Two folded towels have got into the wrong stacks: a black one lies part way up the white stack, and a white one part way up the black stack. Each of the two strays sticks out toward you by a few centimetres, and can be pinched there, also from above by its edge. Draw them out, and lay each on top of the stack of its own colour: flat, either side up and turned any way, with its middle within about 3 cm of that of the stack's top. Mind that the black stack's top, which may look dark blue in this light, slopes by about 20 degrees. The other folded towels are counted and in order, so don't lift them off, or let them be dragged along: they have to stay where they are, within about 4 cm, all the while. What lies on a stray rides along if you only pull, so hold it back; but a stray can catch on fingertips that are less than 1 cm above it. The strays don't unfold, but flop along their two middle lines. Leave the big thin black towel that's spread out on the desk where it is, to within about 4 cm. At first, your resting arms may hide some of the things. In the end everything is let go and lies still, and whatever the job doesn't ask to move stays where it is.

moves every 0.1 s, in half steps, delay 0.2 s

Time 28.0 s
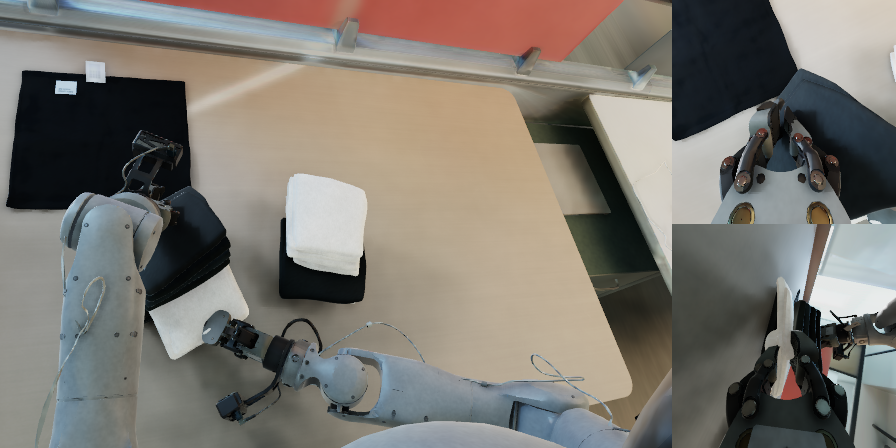C557 R510702302412530537467406498010e635650262 L483695353513578561598499479000e483651236

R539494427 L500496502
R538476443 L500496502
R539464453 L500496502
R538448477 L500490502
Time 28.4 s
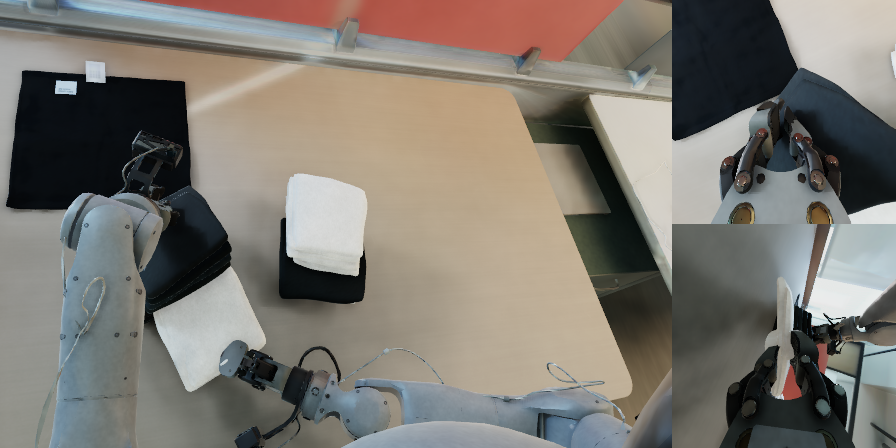C557 R518700290412530537467406498010e645647260 L483695353513578561598500479000e483651236

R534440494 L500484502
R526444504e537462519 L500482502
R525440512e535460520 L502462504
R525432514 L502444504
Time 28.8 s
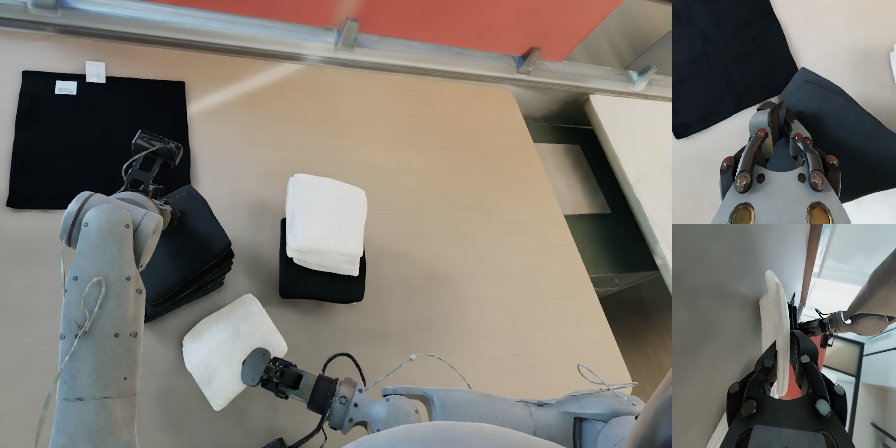C557 R525690287412531536467406499009e654641259 L483694352513578561598500479000e483651236

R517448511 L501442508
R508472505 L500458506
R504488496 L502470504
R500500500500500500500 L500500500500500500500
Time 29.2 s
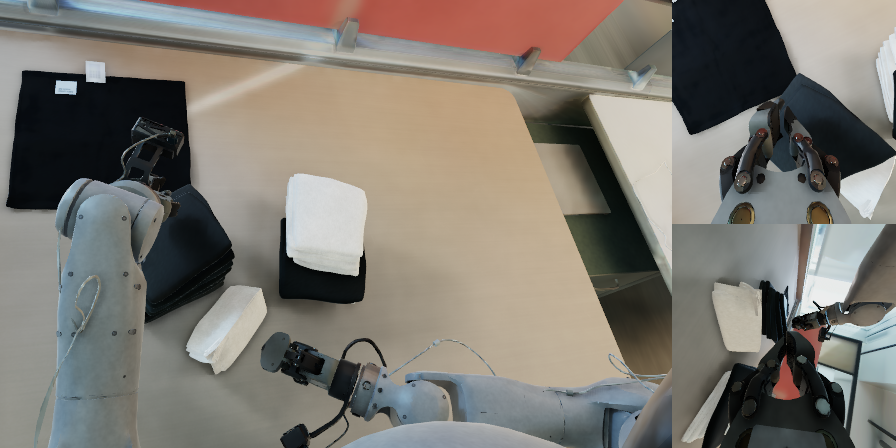C557 R529680290412530536467406498000e659635262 L483686352513579560598500479000e483651237

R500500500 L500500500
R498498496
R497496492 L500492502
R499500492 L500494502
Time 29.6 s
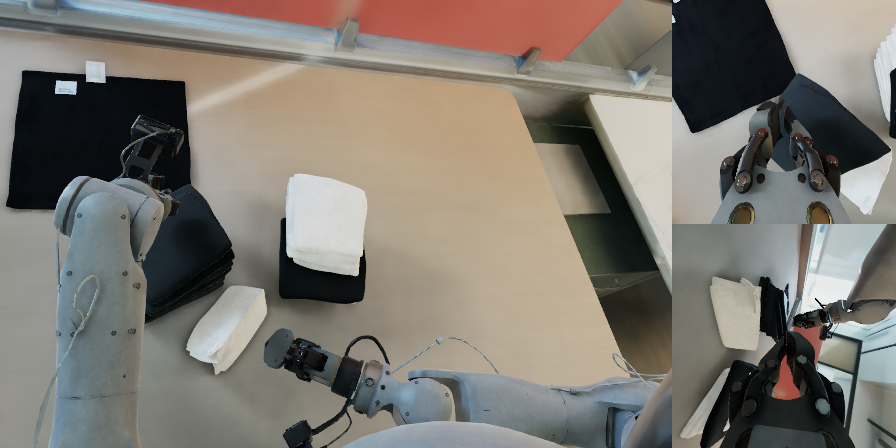C557 R530679292412531537466406498000e660634262 L483685352513579560598500479000e483651237

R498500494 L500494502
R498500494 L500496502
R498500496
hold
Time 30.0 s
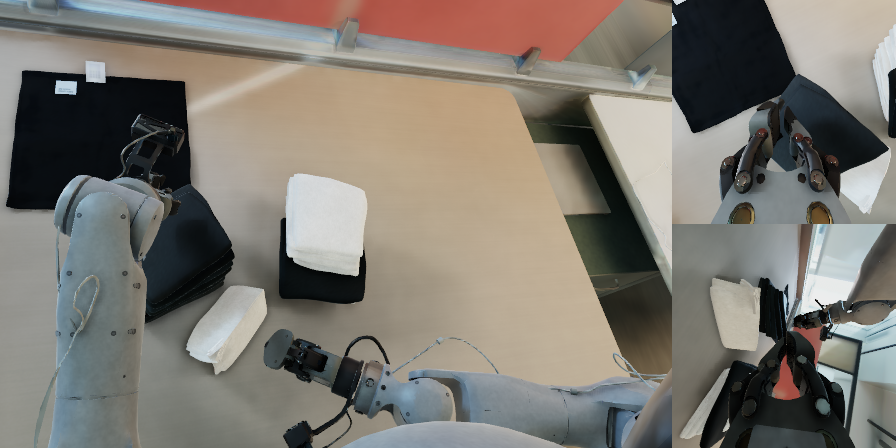C557 R530679291412531537466406498000e660634262 L483685352513579560598500479000e483651237

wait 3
R510496505498502498500 L498496496502502502514
R521494512 L497490490506506504506
R544492525496506494500 L496484478509512509506
R562490536493508489500 L494480470511514513500
R548490529495506492500 L496486476507510509500
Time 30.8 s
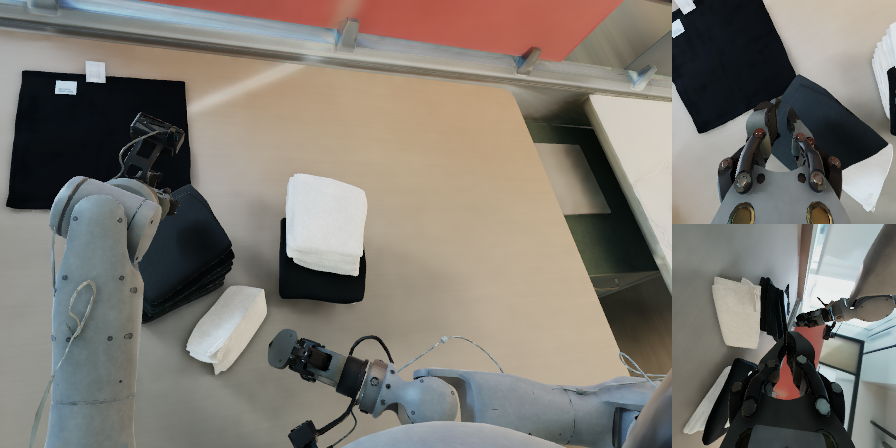C557 R533678292413532537465406500000e662631262 L482682351513577562597503476007e482651235

R548488529497506492500 L498484476509512509508
R558490530493506491500 L496478472513516511507
R567486539495508490500 L492476465513516513500
R544492527499506492500 L496488478507508509500
